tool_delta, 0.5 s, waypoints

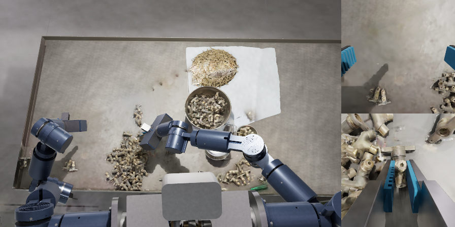R -142 1314 362, -54 83 12, 46 18 87, 12. L -412 1167 359, 0 95 30, 100 -1 5, 92. Camera 1329, -1 94 33, 100 1 0

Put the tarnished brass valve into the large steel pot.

R524504458501499500488 L500500500
